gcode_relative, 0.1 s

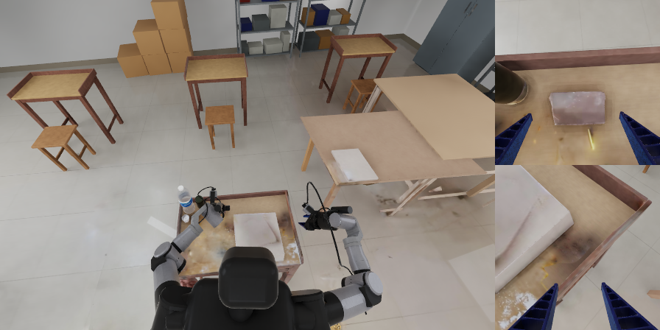R 467 -321 144, 41 52 -75, 79 -61 0, 51. L 578 182 83, 62 4 -79, 7 -100 0, 103. Camera -55 -30 1303, 62 2 -78, 1 -100 -1

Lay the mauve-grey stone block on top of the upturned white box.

T1 G91 G1 X0.0 Y0.0 Z0.0 A0.0 B0.0 C0.0 S51.9
T2 G91 G1 X2.7 Y-0.2 Z-7.7 A0.0 B0.0 C0.0 S102.8
